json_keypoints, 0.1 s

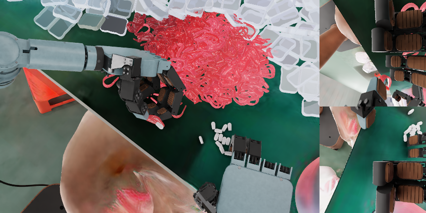R 461 -172 14, -10 6 -99, -99 6 10, 87, tips -74 -61 116, -99 -161 117, -76 -175 113, -14 -82 62, 5 -92 53. L 460 3 62, -69 -50 -52, 71 -33 -63, 17, tips -68 82 99, -72 115 108, -45 112 100, -12 82 61, 8 92 53. Camera 287 -141 756, 27 20 -94, 62 -79 1
{"right": {"points": [472.6, -179.7, 132.8, 513.9, -175.2, 8.1, 407.7, -169.0, 19.1], "thumb": [-73.9, -61.3, 116.2], "index": [-98.8, -160.7, 117.3], "middle": [-76.0, -175.1, 113.2], "ring": [-14.2, -81.9, 62.3], "little": [5.4, -92.1, 53.5]}, "left": {"points": [543.2, 63.0, 124.5, 473.4, -3.2, 50.3, 447.2, 8.9, 73.4], "thumb": [-68.1, 82.1, 99.3], "index": [-72.0, 114.7, 108.1], "middle": [-44.5, 112.0, 100.5], "ring": [-12.1, 82.5, 61.5], "little": [8.2, 91.7, 52.7]}}

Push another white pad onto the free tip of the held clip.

{"right": {"points": [468.2, -182.6, 132.8, 509.2, -176.7, 8.1, 402.7, -173.9, 19.2], "thumb": [-73.7, -61.9, 115.8], "index": [-99.1, -161.3, 117.2], "middle": [-76.4, -175.8, 113.0], "ring": [-14.2, -81.6, 61.6], "little": [5.4, -91.8, 52.8]}, "left": {"points": [543.2, 62.9, 124.4, 472.7, -2.9, 50.9, 447.9, 8.6, 72.8], "index": [-72.3, 115.5, 108.4], "middle": [-44.5, 111.8, 100.3], "ring": [-12.0, 82.3, 61.0], "little": [8.2, 91.7, 52.8]}}
